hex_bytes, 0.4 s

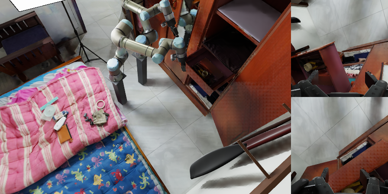R 321 1297 933, 30 95 -3, 10 0 100, 62. L 269 1248 1231, 41 82 -41, -14 50 85, 88. Camera 1888, -1 89 45, 100 1 0

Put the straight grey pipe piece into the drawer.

D5D5F178688C84AA2D8EC800800800800800800008
